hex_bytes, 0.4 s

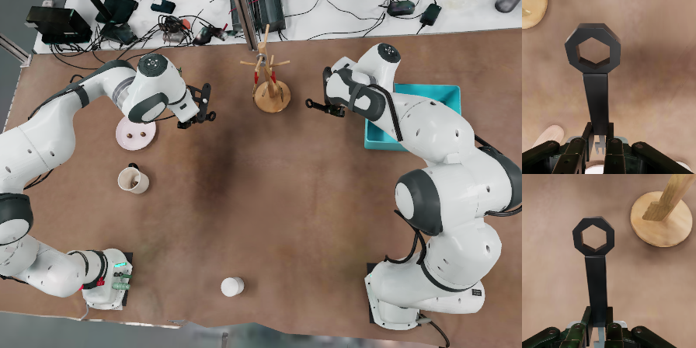R 95 1097 557, -41 91 4, -1 -5 100, 18. L -379 987 496, -6 100 6, -15 5 -99, 17. Camera 1247, -13 95 28, 99 14 0

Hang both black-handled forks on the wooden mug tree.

847A427637DF9B8861FF487167F82780C961711FFF
